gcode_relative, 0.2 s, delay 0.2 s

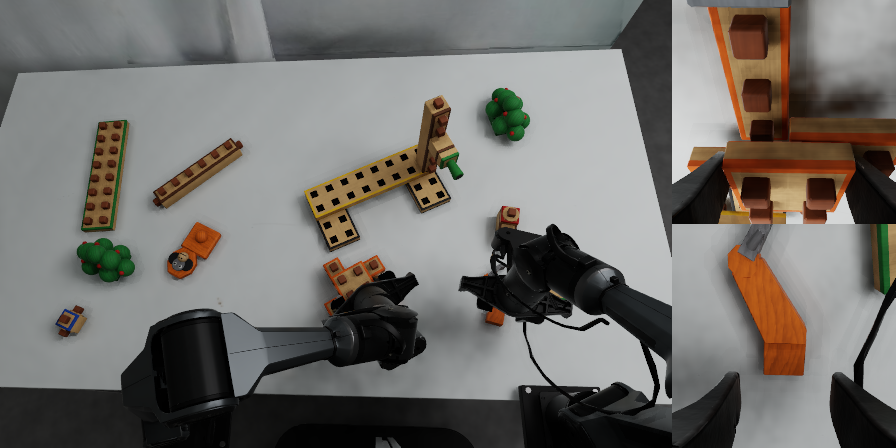R 166 -214 61, -8 2 -100, -26 -96 0, 49. L 192 21 54, 43 25 -87, -49 87 1, 63. Camera -2 -2 869, 37 8 -93, 2 -100 -8

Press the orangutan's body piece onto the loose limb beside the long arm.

T1 G91 G1 X0.0 Y0.0 Z0.0 A0.0 B0.0 C0.0 S49.6
T2 G91 G1 X0.0 Y0.3 Z0.4 A0.0 B0.0 C0.0 S21.8
